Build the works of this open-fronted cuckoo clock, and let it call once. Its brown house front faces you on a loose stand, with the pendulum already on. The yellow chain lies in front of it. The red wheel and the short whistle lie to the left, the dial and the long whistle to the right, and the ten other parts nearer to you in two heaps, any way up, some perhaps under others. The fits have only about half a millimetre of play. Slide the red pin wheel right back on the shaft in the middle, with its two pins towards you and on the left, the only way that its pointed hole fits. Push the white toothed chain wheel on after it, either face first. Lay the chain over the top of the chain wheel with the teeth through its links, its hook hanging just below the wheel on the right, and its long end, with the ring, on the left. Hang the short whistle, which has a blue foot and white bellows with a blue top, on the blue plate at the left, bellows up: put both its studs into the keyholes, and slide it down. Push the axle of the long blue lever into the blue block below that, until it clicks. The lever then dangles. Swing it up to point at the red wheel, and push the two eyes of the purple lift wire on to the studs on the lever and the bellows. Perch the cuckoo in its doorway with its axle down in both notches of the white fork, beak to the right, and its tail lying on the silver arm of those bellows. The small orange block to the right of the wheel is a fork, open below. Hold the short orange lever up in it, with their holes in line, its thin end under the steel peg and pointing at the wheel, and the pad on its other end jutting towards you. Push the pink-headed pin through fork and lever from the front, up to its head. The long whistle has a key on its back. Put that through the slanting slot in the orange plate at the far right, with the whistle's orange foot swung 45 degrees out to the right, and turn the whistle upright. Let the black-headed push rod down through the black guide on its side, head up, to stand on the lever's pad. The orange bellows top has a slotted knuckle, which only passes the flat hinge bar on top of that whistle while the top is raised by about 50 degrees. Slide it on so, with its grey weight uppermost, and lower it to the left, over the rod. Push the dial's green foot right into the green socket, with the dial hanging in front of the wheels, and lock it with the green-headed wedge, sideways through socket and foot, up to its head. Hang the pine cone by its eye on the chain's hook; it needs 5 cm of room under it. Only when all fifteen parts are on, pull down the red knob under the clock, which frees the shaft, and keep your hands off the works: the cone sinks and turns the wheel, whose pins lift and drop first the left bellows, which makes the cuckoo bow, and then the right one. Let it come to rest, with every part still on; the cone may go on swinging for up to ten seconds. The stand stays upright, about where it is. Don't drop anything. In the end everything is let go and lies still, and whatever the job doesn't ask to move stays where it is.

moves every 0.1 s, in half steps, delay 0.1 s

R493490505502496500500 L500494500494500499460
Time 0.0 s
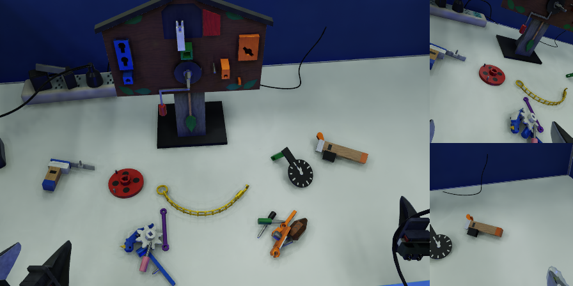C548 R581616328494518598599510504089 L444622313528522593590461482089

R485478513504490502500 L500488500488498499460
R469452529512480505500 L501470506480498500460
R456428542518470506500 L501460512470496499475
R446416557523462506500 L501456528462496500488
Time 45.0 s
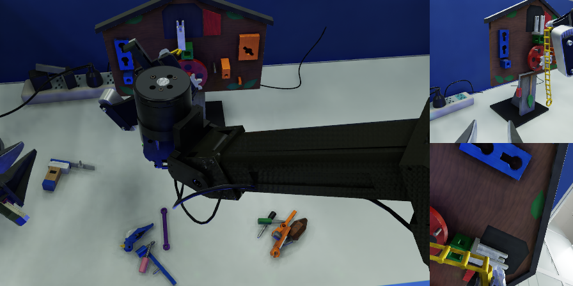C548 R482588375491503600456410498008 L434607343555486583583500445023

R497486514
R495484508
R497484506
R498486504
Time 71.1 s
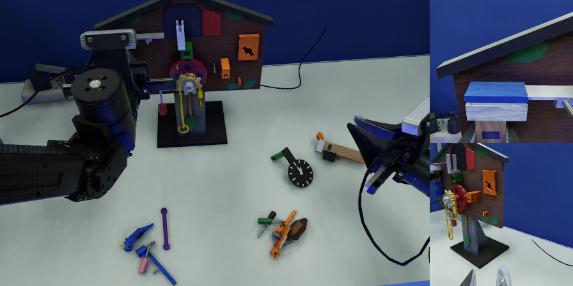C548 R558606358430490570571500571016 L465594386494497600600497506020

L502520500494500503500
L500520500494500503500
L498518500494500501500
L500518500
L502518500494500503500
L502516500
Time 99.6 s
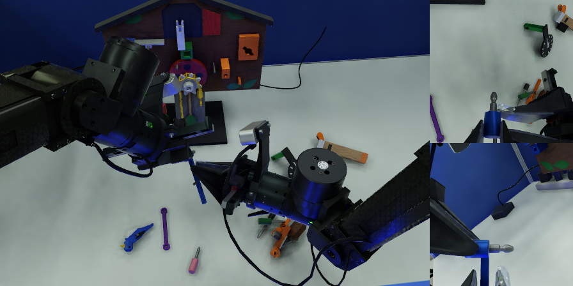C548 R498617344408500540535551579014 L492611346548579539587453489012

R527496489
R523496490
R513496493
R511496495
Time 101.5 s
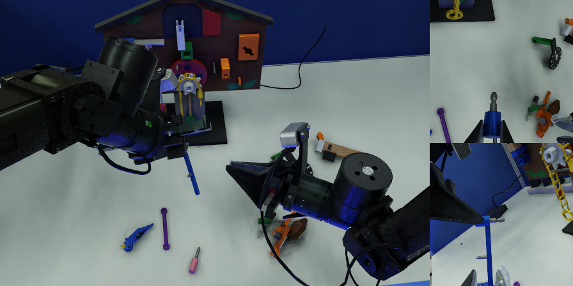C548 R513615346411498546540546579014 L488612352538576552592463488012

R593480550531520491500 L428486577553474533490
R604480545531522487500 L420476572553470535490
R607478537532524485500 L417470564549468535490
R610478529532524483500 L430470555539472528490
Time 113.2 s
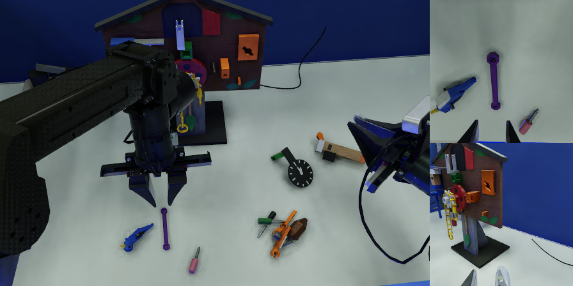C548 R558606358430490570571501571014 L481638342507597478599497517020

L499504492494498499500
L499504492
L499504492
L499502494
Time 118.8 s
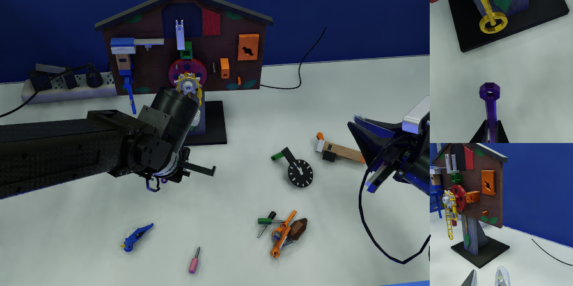C548 R558606358430490570571501571014 L482635365502574567595518476006

L467396553577498518495
L458388536573490515495
L452386521569486513495
L452400517555484510495
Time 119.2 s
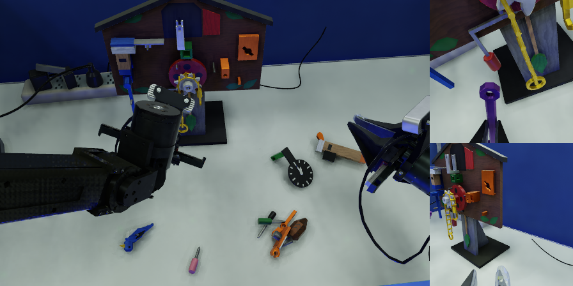C548 R558606358430490570571501571014 L475621371494541591593536489006

L458416518544484506495
L470442523528488503495
L481460528516492502495
L489476527508496501495
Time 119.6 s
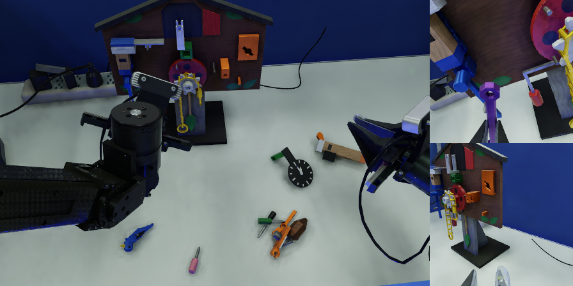C548 R558606358430490570571501571014 L470613375488524596591541502006

L492480523506498499495
L494482518506498499495
L497482512
L497482508
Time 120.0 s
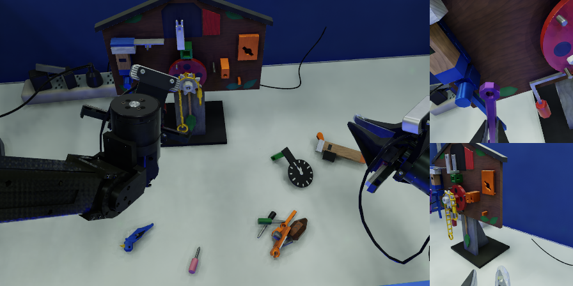C548 R558606358430490570571501571014 L470613378487524596591541502006

L495482506
L496484504
L496484504
L496484504
L496484504
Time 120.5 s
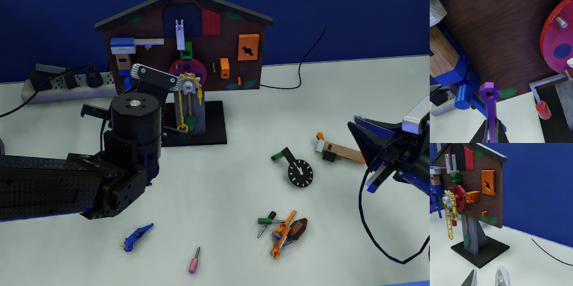C548 R558606358430490570571501571014 L470612378487523596591541503006

L498488502
L498492502
L498494500
L500496500
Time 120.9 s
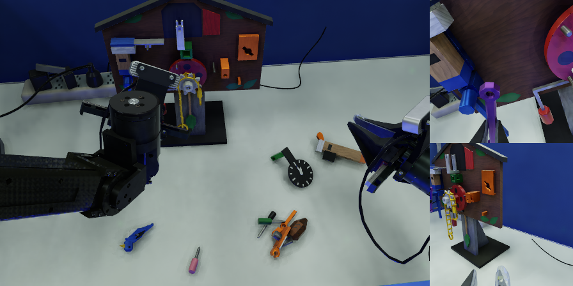C548 R558606358430490570571501571014 L470611378487522597591541504006

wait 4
L500498500
L498500502
hold
L498500504500502500495
L500500504
L502502504
L502502504
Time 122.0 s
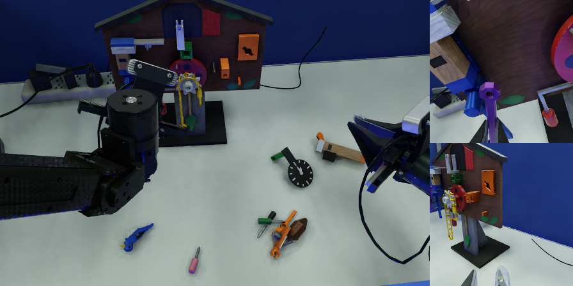C548 R558606358430490570571501571014 L469610379486521597591540505006

L502504504
L502504502
L502506502
L502506504
L502506504
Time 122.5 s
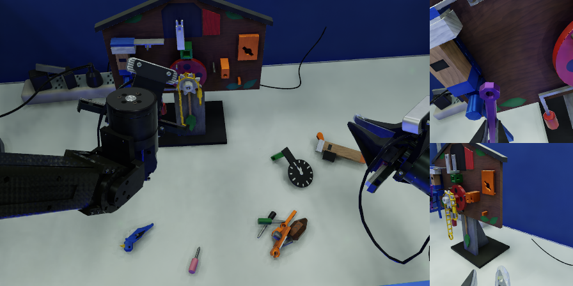C548 R558606358430490570571501571014 L469610379486521597591540505006

L502506504
L502508504
L502508504
L502508504
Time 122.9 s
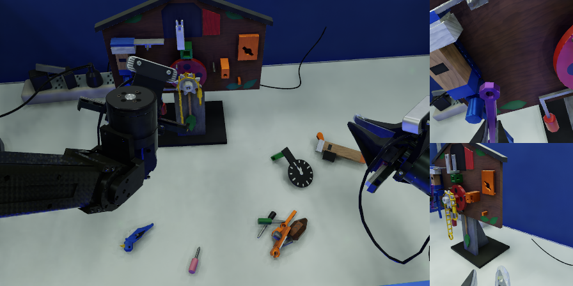C548 R558606358430490570571501571014 L469610380486521597591540505006

L501506506
L503506506
L503506506
L503506506
L506506505
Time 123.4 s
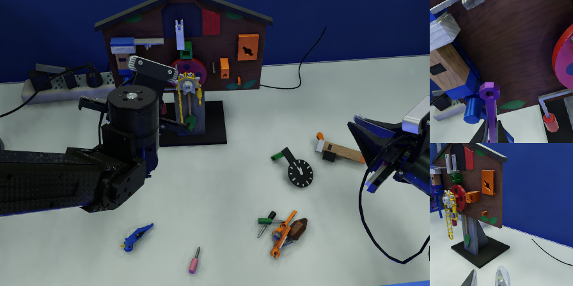C548 R558606358430490570571501571014 L469610380486521597591541505006

L506506505
L504506504
L504506502
L504504502
L504504502
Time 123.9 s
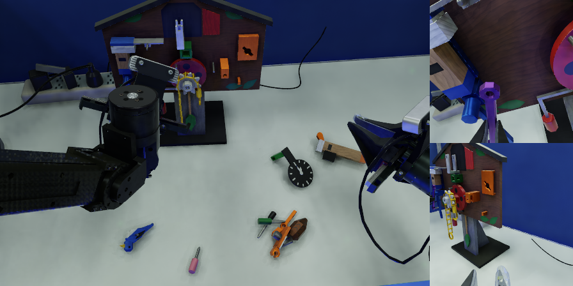C548 R558606358430490570571501571014 L469610381486521597591541504006

L504502500
hold
L496500498
hold
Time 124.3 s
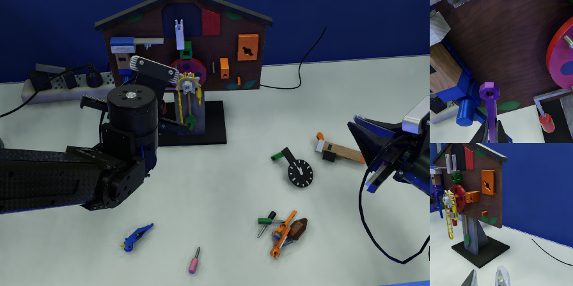C548 R558606358430490570571501571014 L469611381488522597591541502006

hold
hold
hold
hold
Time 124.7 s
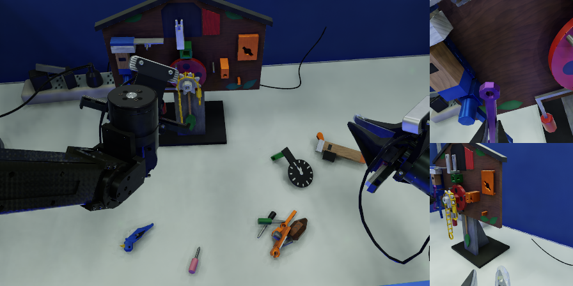C548 R558606358430490570571501571014 L469611381487521597591541503006

hold
L500500502
L500500504502502498495
L499500506
L501498508
L501498508502504498495
L507496507503504492495
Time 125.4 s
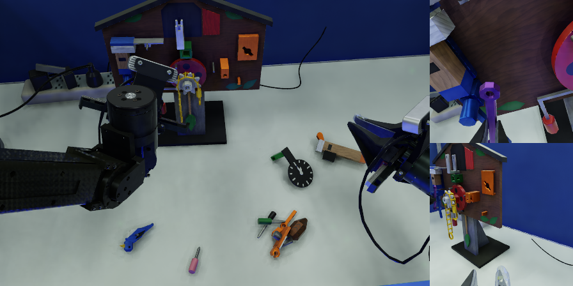C548 R558606358430490570571501571014 L469611382487521597592540503006

L514494505505504488495
L520492504506504484495
L522488502508504481495
L522484500508504479495
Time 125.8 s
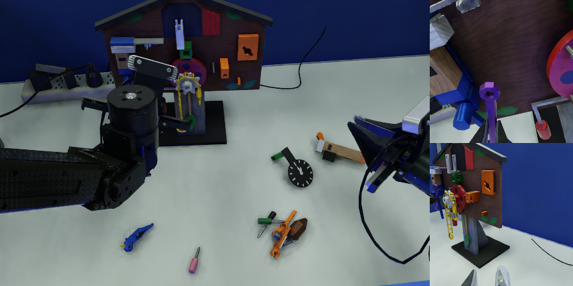C548 R558606358430490570571501571014 L471610382490519598594533503006

L520484500508504479495
L518482502508504479495
L518478502508504479495
L516474500508504481495
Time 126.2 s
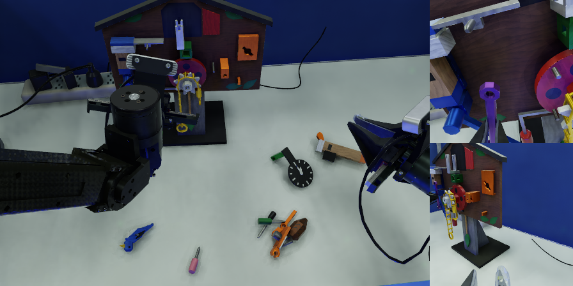C548 R558606358430490570571501571014 L474607382493515599598521503006

L514472499508504481495
L510470499508502481495
L508468499508502481495
L506470499508502481495
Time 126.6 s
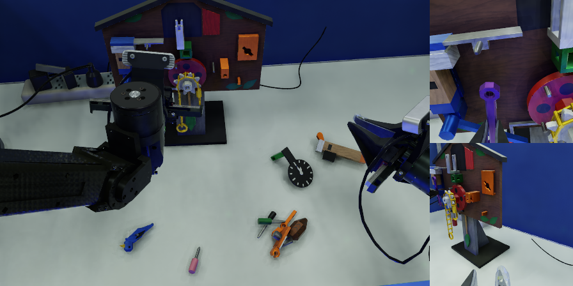C548 R558606358430490570571501571014 L476604381495512599599510504006

L504470500508502483495
L502474500506502484495
L502476500505502488495
L502482500505502492495
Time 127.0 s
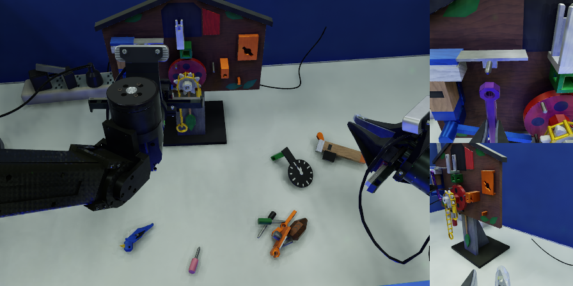C548 R558606358430490570571501571014 L476600381496509599600501504006

L500488500503502494495
L500490500
L500492502
L500494502
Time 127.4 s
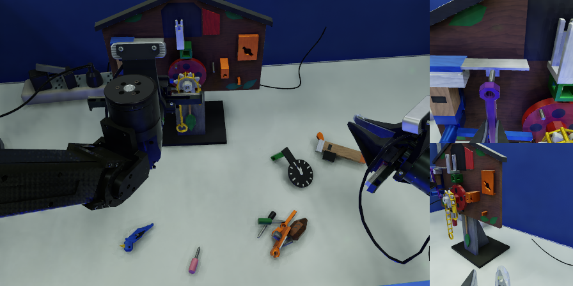C548 R558606358430490570571501571014 L476599381497509600600499503006

L502494500
L500496500
L500498500
L502498500
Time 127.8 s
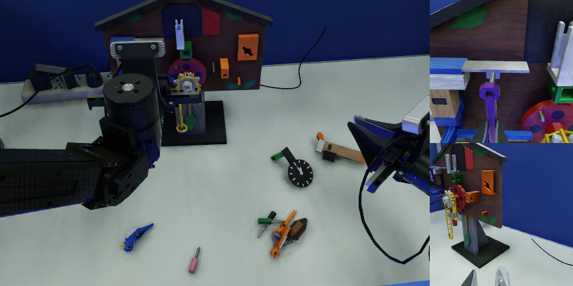C548 R558606358430490570571501571014 L476599381497508600600498503006

hold
L500498500
hold
L500500502496500500495
hold
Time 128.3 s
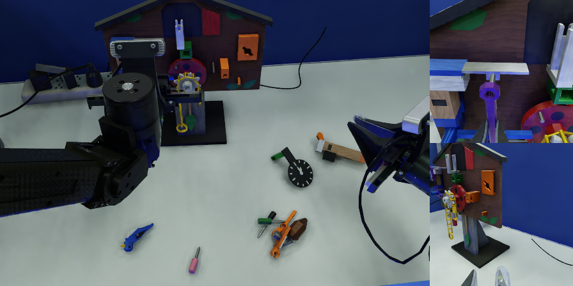C548 R558606358430490570571501571014 L476598381497509600600498503006

L500500504494500499495
L500500504492500499495
L500500504492500499495
L500502504492500499495
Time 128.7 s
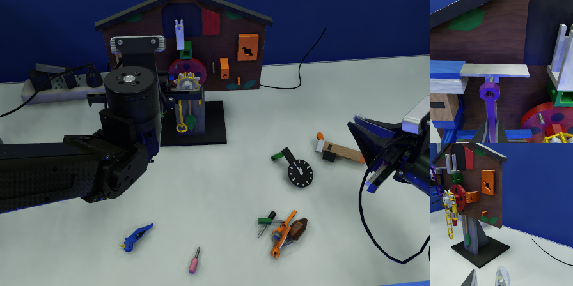C548 R558606358430490570571501571014 L476598382497513599600498503006

L500502504488500501495
L498502504486500501495
L498502504486500499495
L498502504488498499495
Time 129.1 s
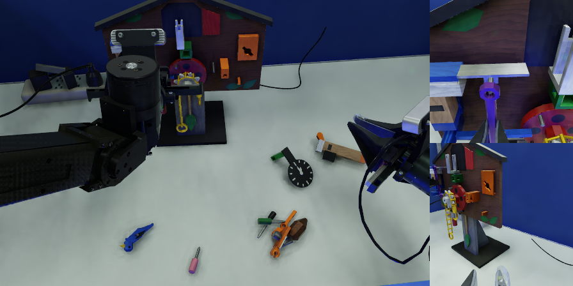C548 R558606358430490570571501571014 L476598383498520598600498503006

L498502504490498499495
L498502504492500501495
L498502504
L498502504
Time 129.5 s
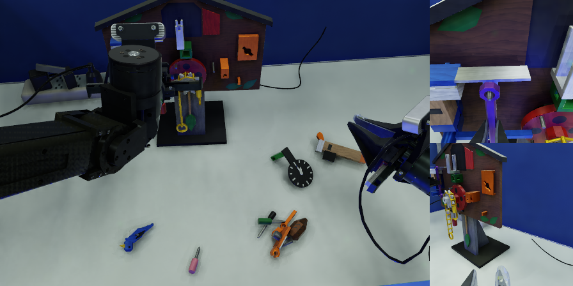C548 R558606358430490570571501571014 L476598383498524597600498502006

hold
hold
hold
hold
hold
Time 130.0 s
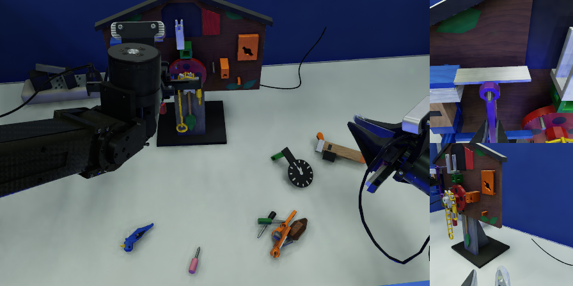C548 R558606358430490570571501571014 L476598384498525597600498502006

hold
hold
L500500500500500500514
L500498500500500500507
hold
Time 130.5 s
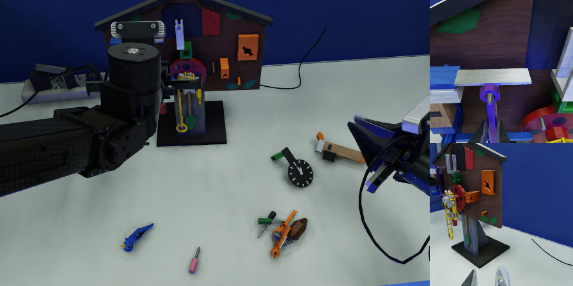C548 R558606358430490570571501571014 L476598384498525597600498502015

hold
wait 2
L501500494
L501500492
L500500480
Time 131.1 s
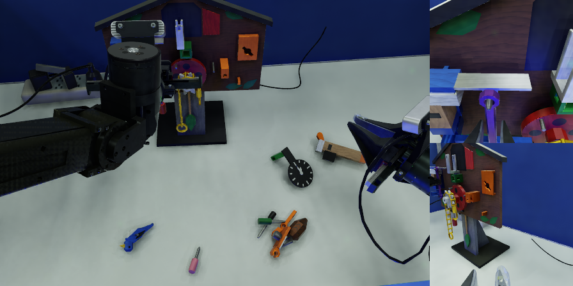C548 R558606358430490570571501571014 L476598384498525597600498502013

L501500470498502502500
L497516470489508509500
L493538473478512516500
L488576479463522524500
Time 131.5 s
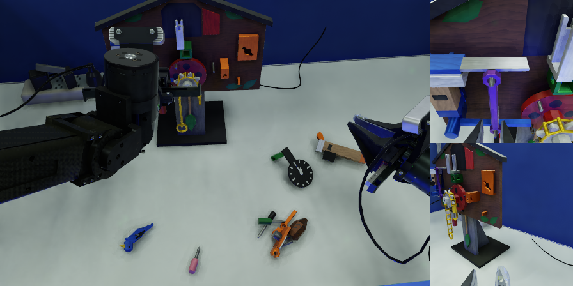C548 R558606358430490570571501571014 L475600379500531595600502499013

L482600482455530530500
L477616474447536529500
L473622465441538526500
L473618449438538518500
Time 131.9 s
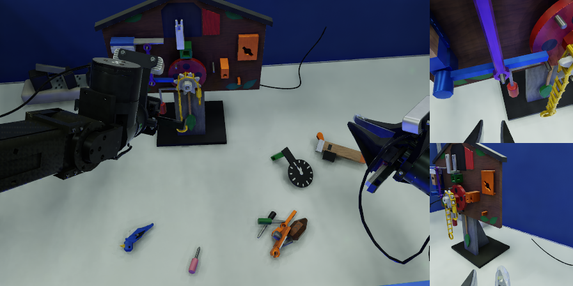C548 R558606358430490570571501571014 L470619374511560579596514477013

L474608437438538512500
L476596423439538502500
L475588411438538496500
L480570399437536486500
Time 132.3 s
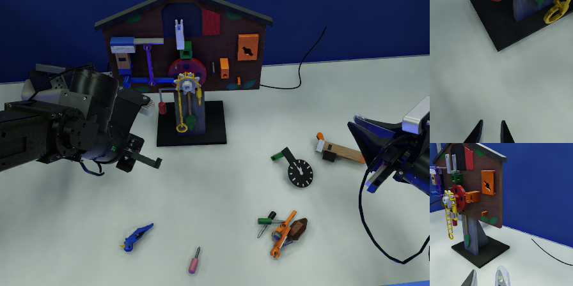C548 R558606358430490570571501571014 L463637362523585547588502453013

L483554392438532478500
L489532388439528468500
L495514387440524462500
L502494398448516459500
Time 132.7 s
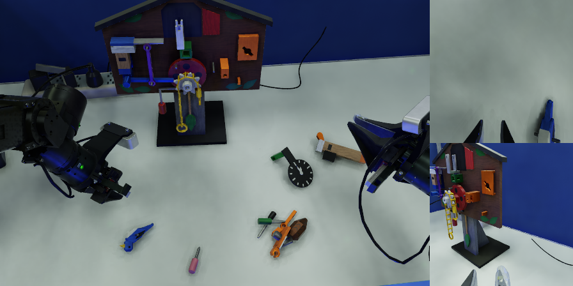C548 R558606358430490570571501571014 L459642344544590508577467446013

L507482408454510457500
L509478435467506465500
L511480455477504474500
L509486475487504485500
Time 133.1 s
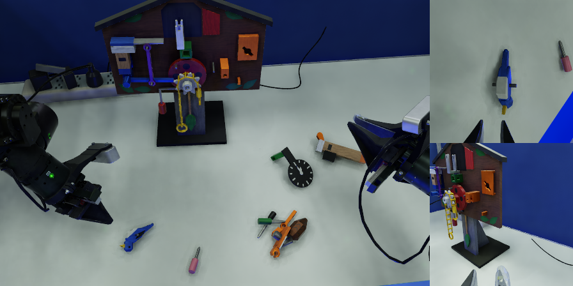C548 R558606358430490570571501571014 L458639333561579489567442454013

L508492485493502491500
L507498489497502494500
L507498491496500496500
L507498491496500496500
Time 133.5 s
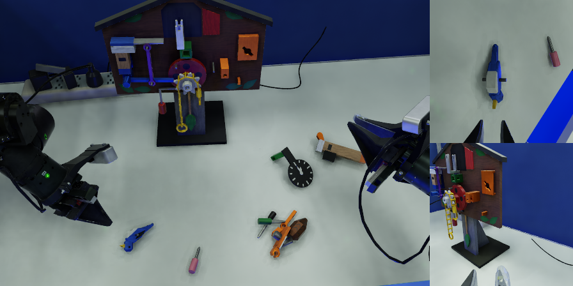C548 R558606358430490570571501571014 L458638332562577487565440454013

L507498491496500496500
L505498492
L503498494
L502498496
